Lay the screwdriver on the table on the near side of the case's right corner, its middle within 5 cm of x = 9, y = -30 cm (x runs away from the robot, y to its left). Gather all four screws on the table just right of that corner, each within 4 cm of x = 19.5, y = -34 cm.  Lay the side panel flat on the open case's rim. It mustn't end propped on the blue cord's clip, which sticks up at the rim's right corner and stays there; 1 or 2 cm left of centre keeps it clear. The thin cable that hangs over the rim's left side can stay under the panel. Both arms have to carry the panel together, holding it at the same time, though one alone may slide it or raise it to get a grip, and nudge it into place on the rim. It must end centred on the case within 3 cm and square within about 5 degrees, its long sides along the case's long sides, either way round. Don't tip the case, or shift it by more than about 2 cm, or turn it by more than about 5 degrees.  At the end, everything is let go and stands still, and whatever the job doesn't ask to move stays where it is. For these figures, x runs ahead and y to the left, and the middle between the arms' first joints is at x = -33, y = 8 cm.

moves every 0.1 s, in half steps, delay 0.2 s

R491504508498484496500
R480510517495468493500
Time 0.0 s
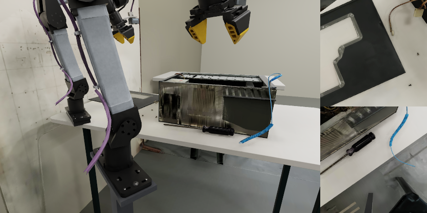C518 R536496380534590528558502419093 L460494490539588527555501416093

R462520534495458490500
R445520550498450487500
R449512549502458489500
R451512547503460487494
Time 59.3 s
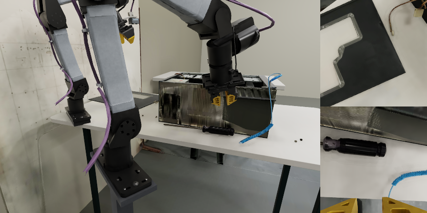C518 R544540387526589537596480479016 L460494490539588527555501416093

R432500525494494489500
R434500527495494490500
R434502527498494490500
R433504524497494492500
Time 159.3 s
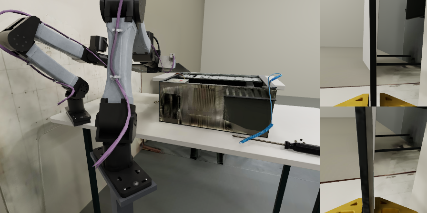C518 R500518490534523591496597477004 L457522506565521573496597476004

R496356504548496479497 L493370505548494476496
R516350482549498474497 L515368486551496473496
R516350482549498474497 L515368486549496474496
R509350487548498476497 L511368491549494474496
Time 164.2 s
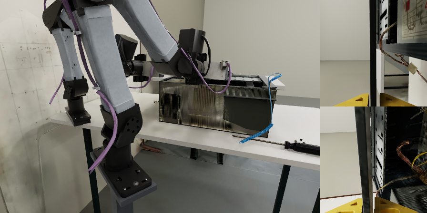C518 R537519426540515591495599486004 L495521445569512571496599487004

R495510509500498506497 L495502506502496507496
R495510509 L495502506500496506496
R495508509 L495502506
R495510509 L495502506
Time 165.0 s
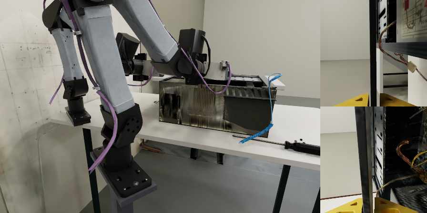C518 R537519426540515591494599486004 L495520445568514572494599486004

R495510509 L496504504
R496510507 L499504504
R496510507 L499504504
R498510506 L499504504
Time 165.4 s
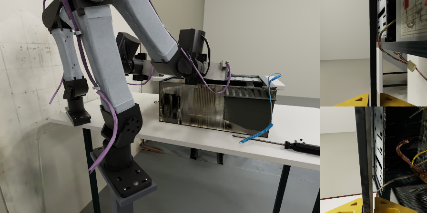C518 R537519427540515591494599486004 L495520445568515572494599486004

R498510506 L499504504
R498510506 L499504504
R498510506 L499504504
R498510506 L499504504
R498510506 L500504503
R497508503 L499504501
R497506503
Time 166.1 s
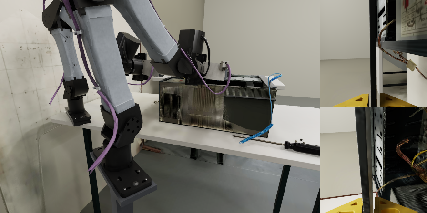C518 R537519427539515591494599487004 L495520445568515572493599486004

R497506500
R499506501
R504482501506502500523 L499498501
R511456499513504498523 L497494503501498499496
R507444480517506496516 L497490503501496496496
R510422458522510493500 L496486504502496494496
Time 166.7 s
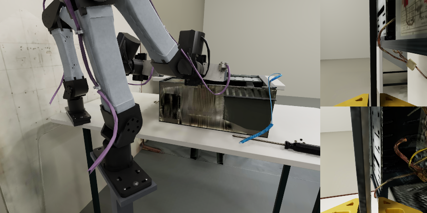C518 R536521428538517591493599485017 L495520445567515572493599486004

R497418434522508493500 L495492503505494494496
R488418414521508492500 L495500503509494492496
R493430427519508493500 L493500505509494492496
R492440445506506500500 L493514502514494491496
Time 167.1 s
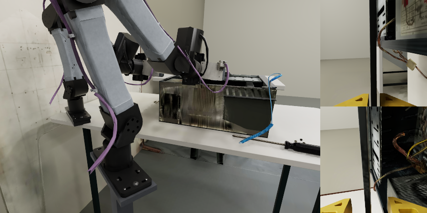C518 R534518423537517591493599485025 L495521446568515572493599486004

R496450456492506506500 L493524499516492488496
R497448455482506508500 L493532499519492487496
R503430454482508505500 L490532499516494488496
R504434459483508504500 L489520501513494488496
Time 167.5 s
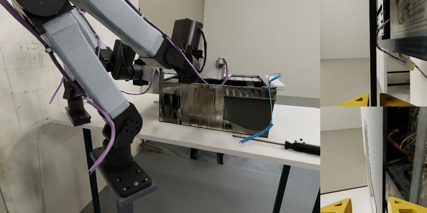C518 R530517415537523590489597480025 L495525446567509573495600492004

R502448459482508505500 L489508501511494488495
R505458467489510504500 L487500502506496490540
R511456475499510499500 L486500504502496494540
R516450482508512494500 L487496502501496496540
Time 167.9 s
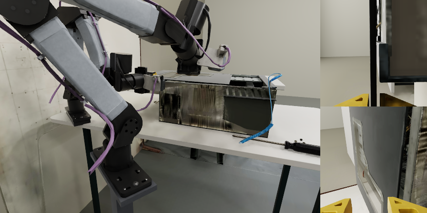C518 R528513411534538586484592465025 L495530445567501575498600500010

R522442487512512489500 L492482501496498489517
R528432490516514485500 L492482501496498489510
R529428491517514483500 L492482501496496489500
R531426492519514482500 L492482501496496489500
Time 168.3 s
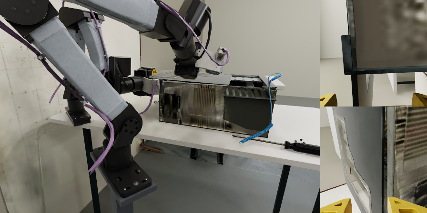C518 R526516410530545584480589459025 L494532446567501575496600502057

R531426492519514482500 L492484501496498489500
R531424492519514482500 L492484501496498489500
R531424492520514483500 L468484482497508492500
R531424492520514483500 L444486464498520493500
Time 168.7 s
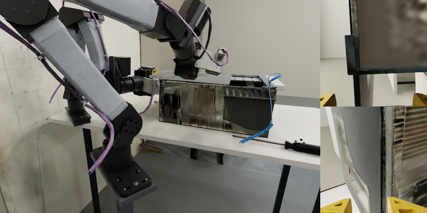C518 R526517410530546584480589459025 L494532446567501575497600502058

R531424492520514483500 L448482468497518492500
R531424492520514483500 L445472460493524486500
R531424492520514483500 L442472457491528486500
R528430495519512485500 L448476468492522488500
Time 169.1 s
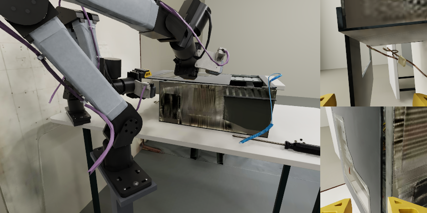C518 R526516409531545584480589459025 L488533441574502567494600504058

R523444501515508486500 L470476495494506500500
R516464503511506491500 L487482526500490516500
R513478503508504494500 L486490541498488530500
R511480502507504493500 L487498539494492540500
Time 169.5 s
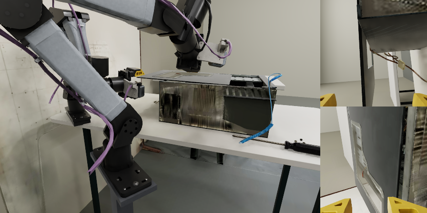C518 R528510408536540585482592464025 L482532438580503560493600504058

R511480502507504493500 L477518538491498553500
R511480502507504493500 L466528542487500560500
R511480502507504493500 L456524544482498559506
R511480502507504493500 L453516541479494557506
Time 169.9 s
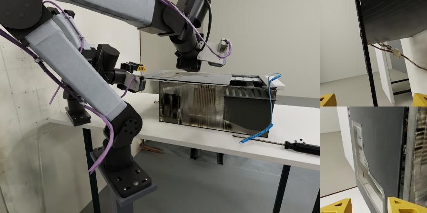C518 R528510408536540585482592465025 L481530445574523563473596497058

R511480502507504493500 L453508538479492554505
R511480502507504493500 L457500534476492551500
R511482502505504494500 L461492532475490547500
R510488501504504496500 L465484528474492544500
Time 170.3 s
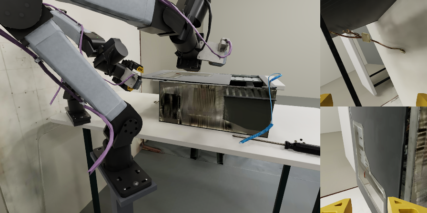C518 R528509408536538585483592465025 L475532452562547563449585486064

R506494500 L473478524471492541505
R504498498 L479480521471494541505
L487482521470496540505
L491482519467500537500
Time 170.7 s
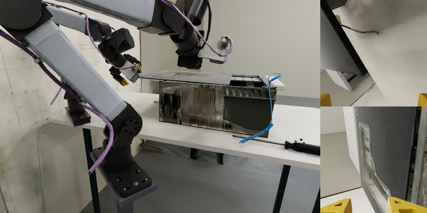C518 R529507409537536586485593468025 L468530459539571558433565465069

L500484521462500531500
R504504498 L507486522459502525500
R503504500 L513502528457498515500
R501504499 L520514531456496504500
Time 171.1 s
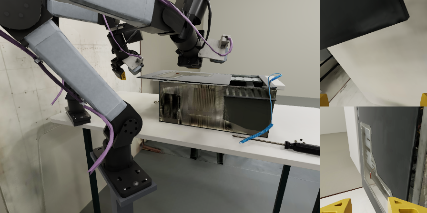C518 R529507409538535586485594468025 L466528465522585547428547448071

R501504499 L523534531461492493506
R501504499 L527546529466488481506
R501504499 L540544524469486475505
R501504499 L548542524469484475500
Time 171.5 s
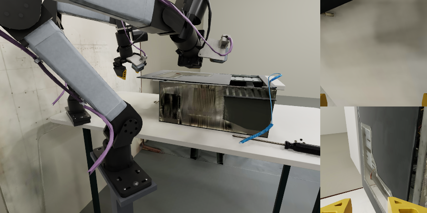C518 R529507409538535586485594468025 L464532472511595529435529429075

R501504499 L561520525466486472500
R501504499 L567502524463488473500
R501504499 L562488517476496473500
L563474516480498472500
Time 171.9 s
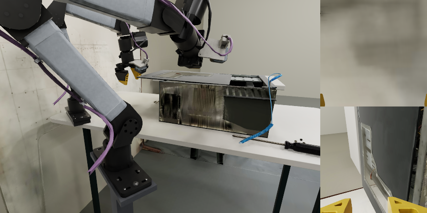C518 R529507409538535586485594468025 L465539475511599511448516416078

L556472512481500473500
L552472517480498474500
L542478513483500480500
L536480505485500481500
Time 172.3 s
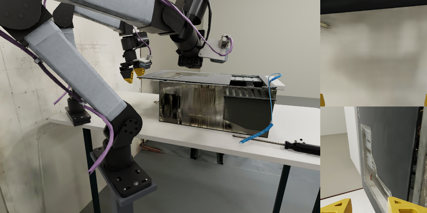C518 R530507409538535585485594468025 L470538478520598499456508411078

L533480505485500481500
L533478508483498480500
L533478511482496478500
L532482507489500482500
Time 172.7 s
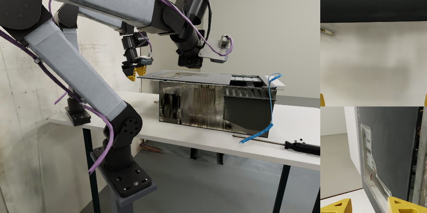C518 R530507409538535585485594468025 L472536480527596490462501408078

L527484503495504485500
L527486500501508487500
L524488503502508489500
L523488504504508490500
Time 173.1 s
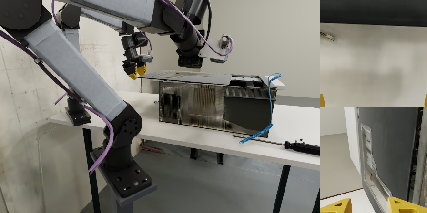C518 R530507409538535585485594468025 L473535480530594485465497406078

L522488506504508490500
L522488506505508491500
L523488507505508491500
L523488507505508491500
L523490507505508491500
L523490507505508491500
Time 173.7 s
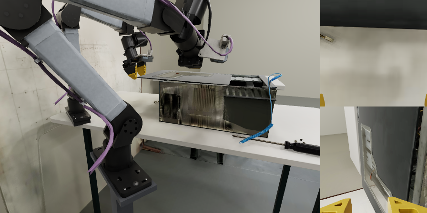C518 R530507409538535585485594468025 L473535480531594484465496406078

L522490506505508491500
L522490506505508491500
L522490506505508491500
L522490506505508491500
L522490506505508491500
L522492506505506491500
L516494506504506493500
L513496506504504493500
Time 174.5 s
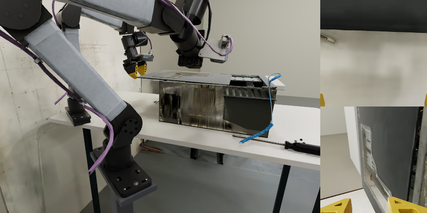C518 R530507409538535585485594468025 L474534480532594485465496406078

L513496506505504494500
L513498506505506494500
L512498505505504494500
L510498506504504496500
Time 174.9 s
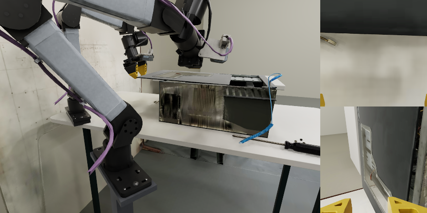C518 R530507409538535585485594468025 L474534480532593484464496407078

L510498506504504496500
L510498506504504496500
L512496505505504494500
L513496506505504494500
L534496519505504494507
L556496531505504494507
L570496535504504496508
L573498527504504496505
L560498508504502496500
L550496491
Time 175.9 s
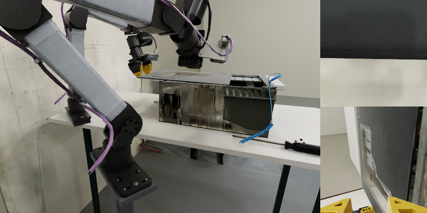C518 R530507409538535585485594468025 L483534485532593484463497407088

L544496483
L546496484504498496500
L547498486505498497500
L550500486507498495500
